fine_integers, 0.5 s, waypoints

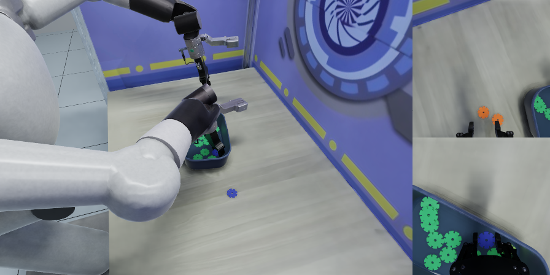R 498 57 17, 25 9 -96, 32 -95 0, 32. L 537 324 106, 24 -8 -97, -32 -95 0, 40. Camera 319 -512 681, 17 68 -71, 97 -26 -2
49751,5693,1663,-30282,-5031,-4053,3185,53666,32389,10588,30319,-5028,3898,3979

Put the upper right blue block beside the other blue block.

49727,5902,6238,-30248,-5023,-4034,2860,53664,32401,10589,30306,-5029,3904,4016
